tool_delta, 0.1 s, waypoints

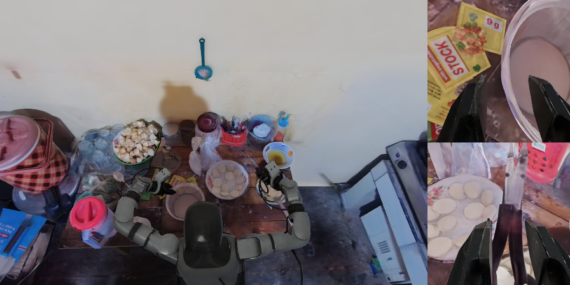R 218 1033 523, -57 47 67, 76 1 65, 29. L -186 1094 458, 66 73 17, 56 -32 -76, 37. Camera 1190, 0 83 55, 100 -1 0

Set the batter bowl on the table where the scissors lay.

R500500500500500500471 L501502516499499501501
